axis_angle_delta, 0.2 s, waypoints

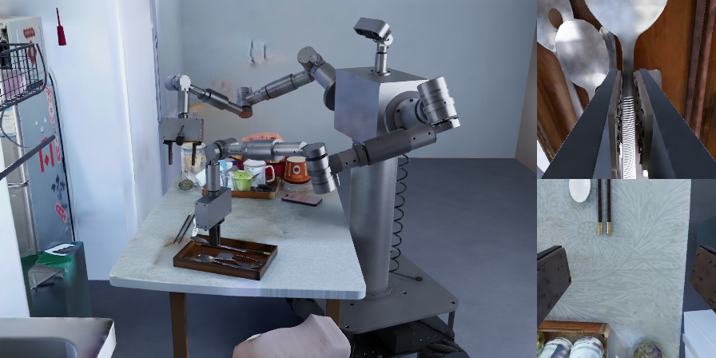R 557 -364 190, 13 28 -95, 90 -43 0, 77. L 550 70 58, 0 -1 -100, -70 -71 1, 7. Camera 936 1614 847, -32 -88 -34, -94 34 0

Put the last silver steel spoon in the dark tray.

right position: 0.0 0.0 0.0; gripper: 7.8
left position: 0.0 0.0 -0.7; rotation: 0.69 -0.67 -0.28 0.5; gripper: 0.0
